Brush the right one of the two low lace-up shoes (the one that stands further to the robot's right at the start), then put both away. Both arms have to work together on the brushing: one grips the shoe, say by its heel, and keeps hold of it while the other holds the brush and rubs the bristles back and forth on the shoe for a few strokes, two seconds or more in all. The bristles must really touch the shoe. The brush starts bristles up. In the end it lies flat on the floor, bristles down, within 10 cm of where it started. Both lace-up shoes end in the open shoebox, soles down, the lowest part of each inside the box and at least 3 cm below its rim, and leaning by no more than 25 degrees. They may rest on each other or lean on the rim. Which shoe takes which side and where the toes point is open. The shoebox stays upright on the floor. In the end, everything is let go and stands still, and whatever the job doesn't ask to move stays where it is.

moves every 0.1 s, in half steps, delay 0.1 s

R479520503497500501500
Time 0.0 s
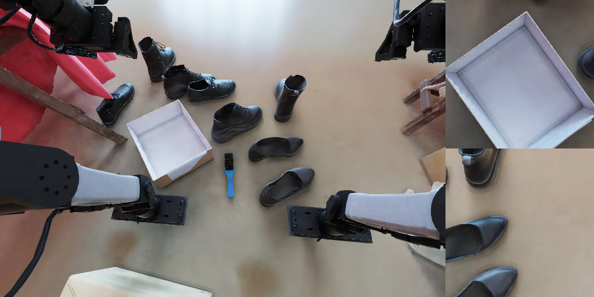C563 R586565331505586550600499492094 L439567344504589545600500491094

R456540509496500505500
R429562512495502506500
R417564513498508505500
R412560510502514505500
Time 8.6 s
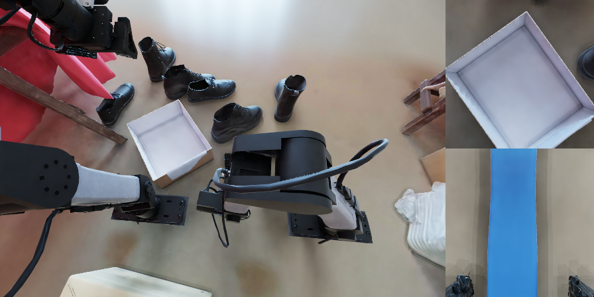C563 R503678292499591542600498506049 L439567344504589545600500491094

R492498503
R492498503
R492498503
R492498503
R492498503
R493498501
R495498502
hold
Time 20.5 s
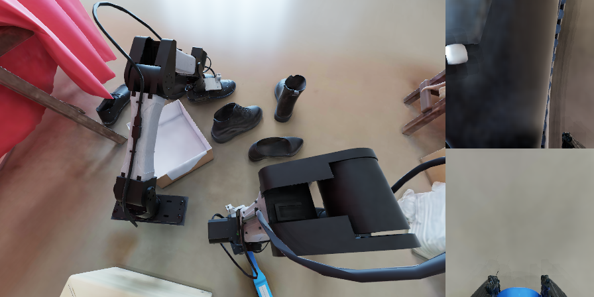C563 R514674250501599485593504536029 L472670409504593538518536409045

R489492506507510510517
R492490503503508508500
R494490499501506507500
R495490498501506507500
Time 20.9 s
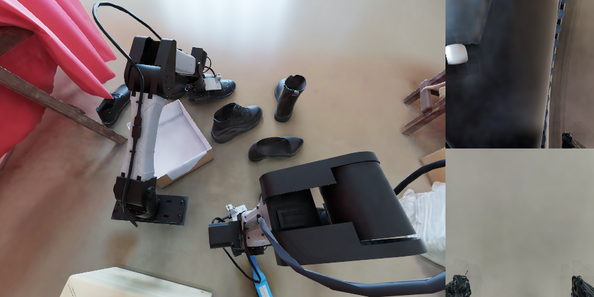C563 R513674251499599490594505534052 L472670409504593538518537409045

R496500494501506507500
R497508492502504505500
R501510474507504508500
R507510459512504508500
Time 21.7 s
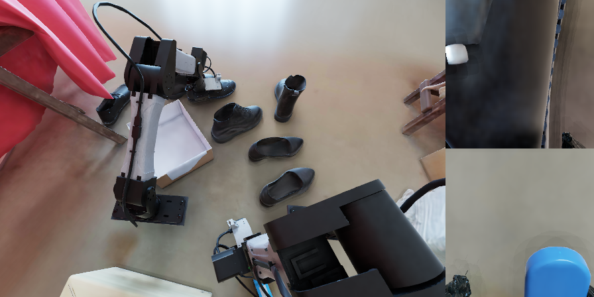C563 R514675241494600498592507538052 L472670409504592538518537409045

R536504494523516493500
R524502506516516494500
R518500515511514494500
R515500516509510495500
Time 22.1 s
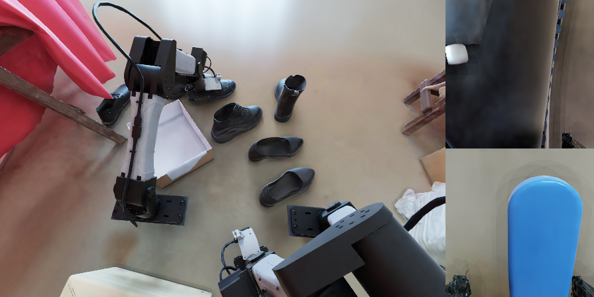C563 R517676237494600506593503536052 L472670409504592538518537409045

R515500511507508494500
R515502511505506494500
R516502509505506494500
R516502509505506494500
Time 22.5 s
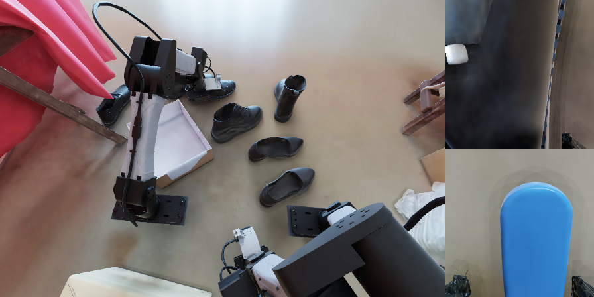C563 R517676238494600507594503534052 L472670409504592538518537409045

R516500509505506494500
R516500509505506494500
R514500508505504494500
R514500508504504495500
R514500508504504495500
R514502508504504495500
R514500508504504495500
R514502508504504495500
R514500508504504495500
R514500508504504495500
R514500508504504495500
R514502508504504495500
R514500508504504495500
R514500508504504495500
R514500508504504495500
R514502508504504495500
R514500508504504495500
R514500508504504495460 L499498502500498500460
R514502508504504495460 L499498502500498500460
R514502508504504495467 L500500500500498500478
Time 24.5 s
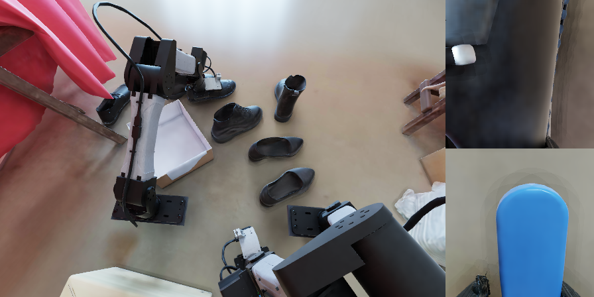C563 R517676238495600508594502534028 L473670409505593537517535408016

R510500507504504495479 L496496514506496501492
R510500507502504495480 L499496513507496499493
R513502506502504495480 L499496513507496499493
R511502505 L499496513507496499493
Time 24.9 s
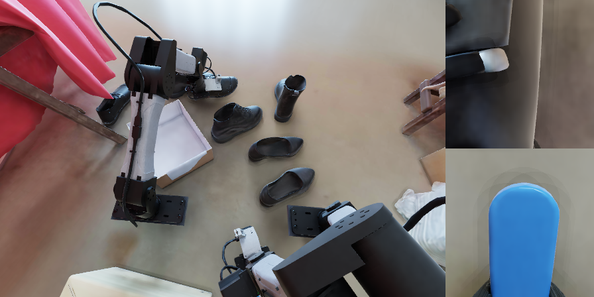C563 R517676239495600508594502533022 L473670408504594535517534407008

R511500505 L499496513507496499493
R511500505 L499496513507496499493
R509500504 L499496513507496499493
R508476506 L503476517510496498493
R507450510502504496490 L507456519512498497493
R495420522502510496490 L513426515512498497493
R479396532500514500490 L517394512515498496493
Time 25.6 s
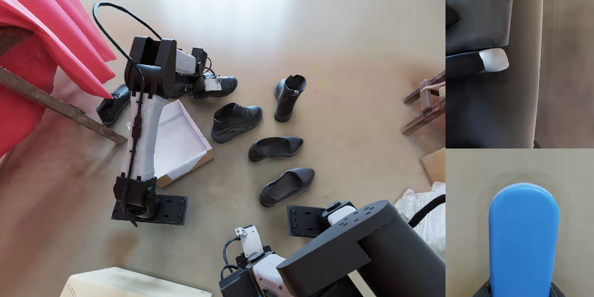C563 R518673240497600509595500533022 L472670408504593535517534408008

R470392557501520498490 L519364511516498494493
R472396575502522495490 L520344509518498495493
R482402593503524493490 L523348502513498495493
R487402597504524491490 L524366487508498497493
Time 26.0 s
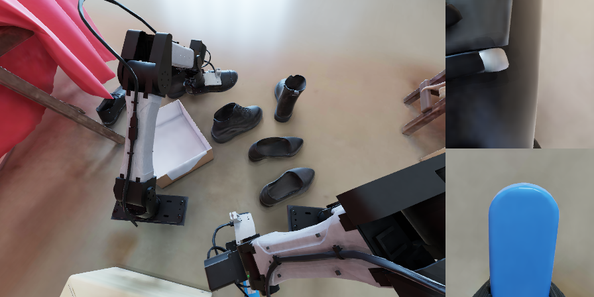C563 R510658248494600508598504518022 L473659408504592539518538409008

R497402599501522492490 L520384472
R500402601501522492490 L516390465
R515406603501522494490 L516380470
R524408601501522494490 L517364477506496496493
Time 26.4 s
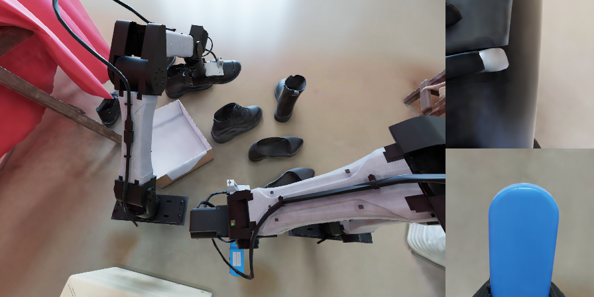C563 R505644265497600509600503499022 L476647406505592539517538409008

R536410600500522496490 L522356477511494494493
R541410598500520496490 L526348477518492490493
R550412597499522497490 L529356460518492489493
R556414595499522497490 L528374438517492488493
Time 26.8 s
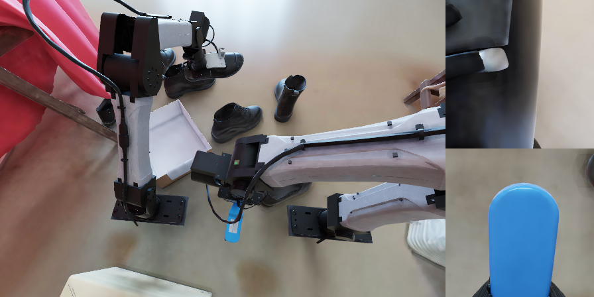C563 R508632283499600509598502481022 L478634402505591541519539410008

R567418590499522497490 L524400412508492486493
R573420586498522499490 L524418403506492487493
R583422579498524499490 L523428396502490486493
R589424575498524499490 L522430389498488486493
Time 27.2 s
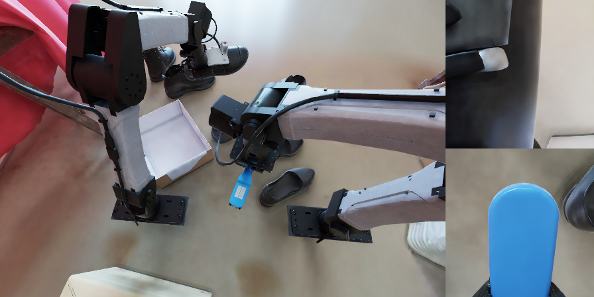C563 R517622301502600509593502463022 L482623389508590542523539411008

R593428571499524502490 L523432385497488483493
R594434569499524502490 L524436384496486480493
R596440565499524502490 L525446382495486478493
R594442564501522503490 L528456381491484476493
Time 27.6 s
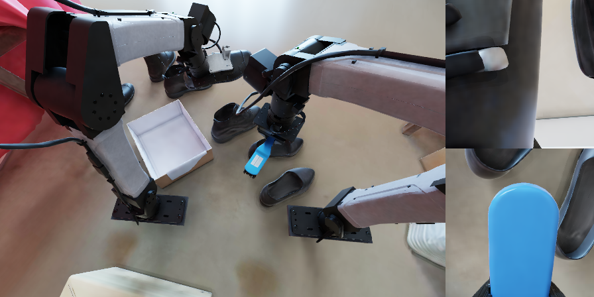C563 R530615314504600508585501447022 L484618374510591540527536411008

R596452559499522502490 L533464383488486473493
R601464554497522503490 L537470385487486470493
R599476549495522502490 L538476388486484467493
R596482546497520503490 L541480391487484466493
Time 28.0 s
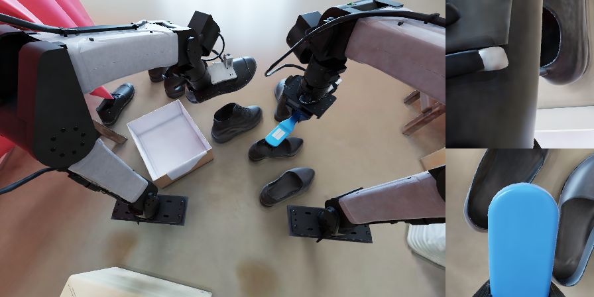C563 R550607328505599509571503430022 L488614355516592535536528411008

R568484544498516504490 L549482401490486460493
R547484546498514504490 L558482412491486456493
R513488548498510505490 L567480425498490451493
R494492548499510506490 L580476440508492444493
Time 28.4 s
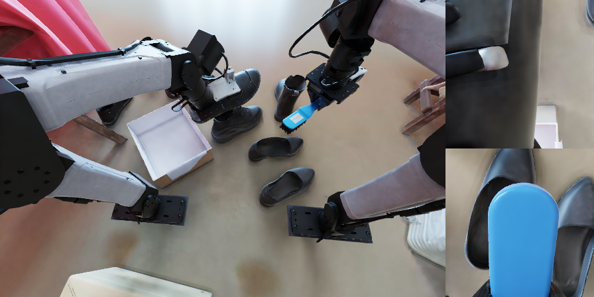C563 R563606337507599508561502421022 L493616338525592529545516412008

R481494542499510506490 L577486443513498447493
R475494537499512506490 L572496443514502449493
R467494533500512504490 L560510446517508457493
R463496529500512504490 L549520450518512464493
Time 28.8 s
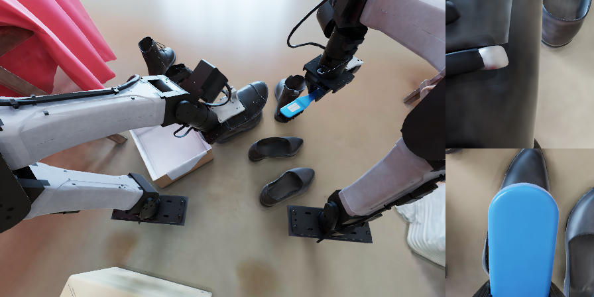C563 R562606345507599507558502419022 L500621325539588529547509412008

R458496525498510504490 L537522457517512473493
R461496522498510504490 L526522466514512480493
R464498521498510504490 L525502489513506482493
R464498517498510504490 L525486507512502483493
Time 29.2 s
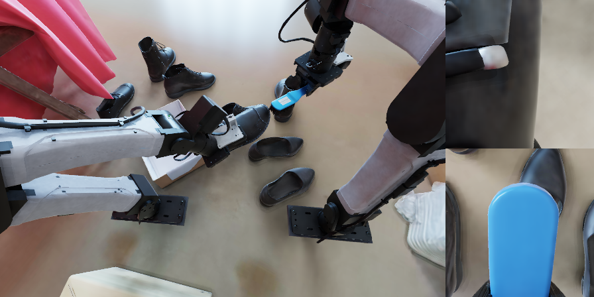C563 R557606350507599507555502417022 L500632313543587525541506409008

R462498516498508504490 L527472517512500483493
R463498514498506504490 L526472516512500483493
R466498511 L521478512510500487493
R470498508 L519480511510500487493
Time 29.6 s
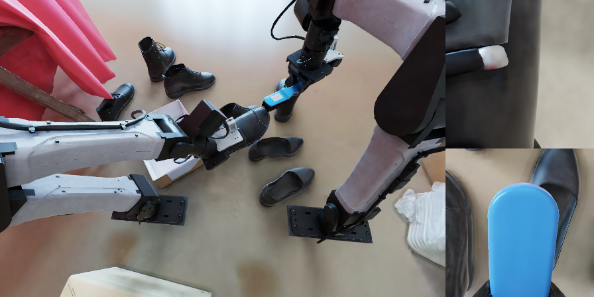C563 R553607354507600507554502416022 L500633313544586525541506409008

R476498504 L519480511510500487493
R482496501 L519480511509500489493
R486494496 L519480511510502487493
R489494495 L519478511510502487493
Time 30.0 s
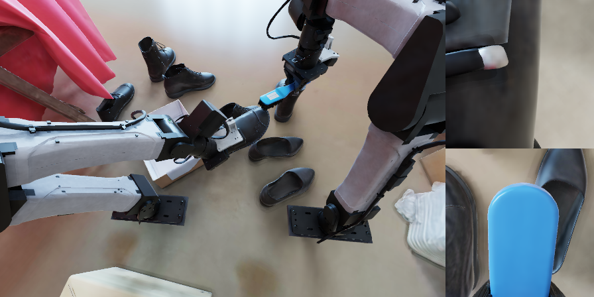C563 R551608355507600507553502415022 L500633313544586525541506409008

R488494497 L519478511510502487493
R488494497 L519478511510502487493
R488494497 L519478511509500489493
R488494497 L519478511510500487493
R488494497 L517480510509502489493
R488494497 L517480512509500489493
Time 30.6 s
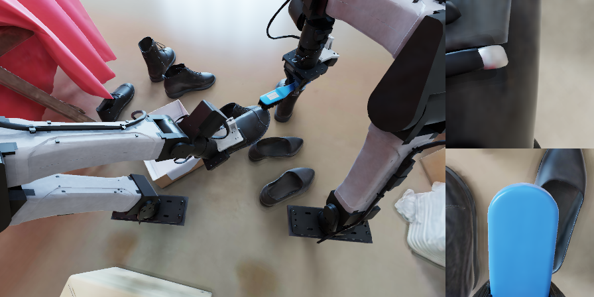C563 R551608355507600507553502415022 L500633313544586526541506409008

R488494497 L515480511509500491493
R488494497 L516482509509500491493
R488496497 L516482509509500491493
R493498497 L516482509509500491493
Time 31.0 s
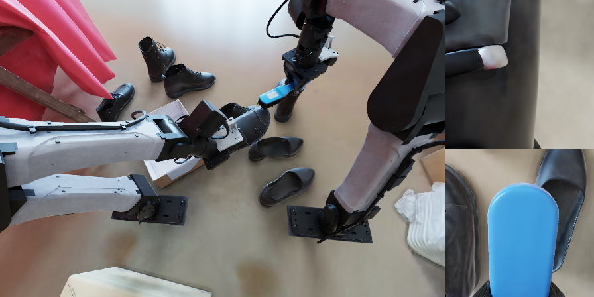C563 R550607355507600507552502415022 L501633313544586526541506409008

R495502496 L513482510509500491493
R496502498 L513482510509500491493
R496502498 L511482509509500491493
R496502498 L509484509508500493493
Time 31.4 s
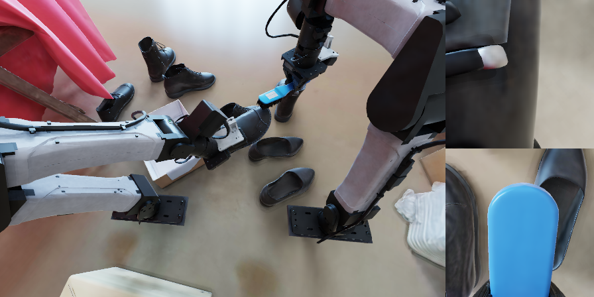C563 R550607355507600507552502415022 L501632313545585526541507409008

R496502498 L509486509505500494493
R496502498 L509486509505500494493
R496502498 L509486509505500494493
L510486507505500494493
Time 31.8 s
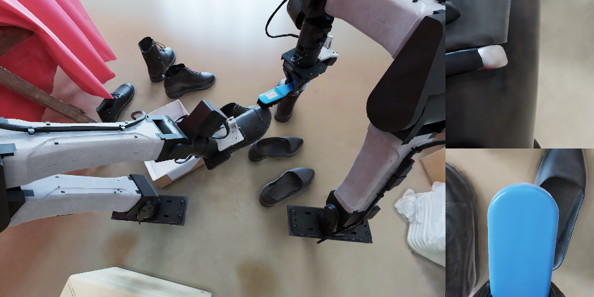C563 R550607355507600507552502415022 L501632313546585527541507409008

L510486507505500494493
L509486509505500494493
L509486509505500494493
L509486509505500494493
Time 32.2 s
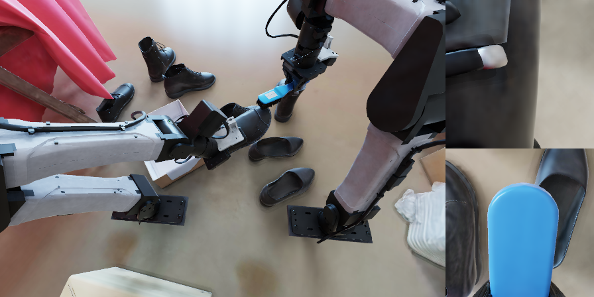C563 R549607355506600506552503415022 L501632313546585527541507409008

L510486507505500494493
R483512488 L510486507505500494493
R467524476 L507488508505500494493
R451536467 L508488506505500494493
R444532468 L508488506505500494493
R448518474510502502490 L515480511508500493493
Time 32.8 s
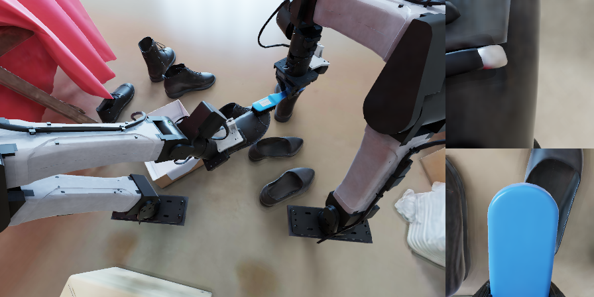C563 R545612350507600502553498415022 L500634312544586525541506409008

R452510476512502503490 L522470519510500487493
R454500479512502503490 L529464524514502484493
R458494481510502502490 L532462526516502483493
R464492483510500502490 L534460526516502483493
